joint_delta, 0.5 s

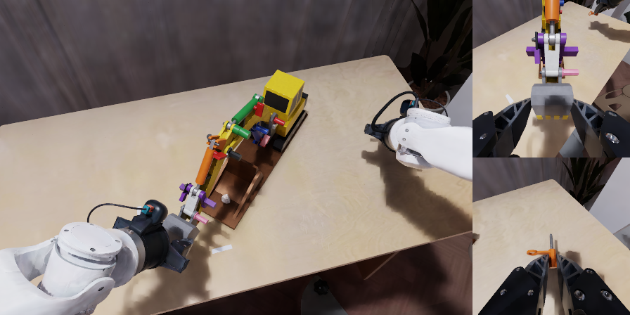R joints -17 -26 -14 -83 122 7 -40, 527 -439 61, 57 -27 -78, -46 -89 -3, 12. L joints -34 -24 59 -133 -96 22 16, 350 118 155, 40 -43 -81, -71 -71 2, 56. Camera 84 62 819, 52 -12 -84, -23 -97 0

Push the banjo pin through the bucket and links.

R512553512353522479474488 L500500500500500500500459
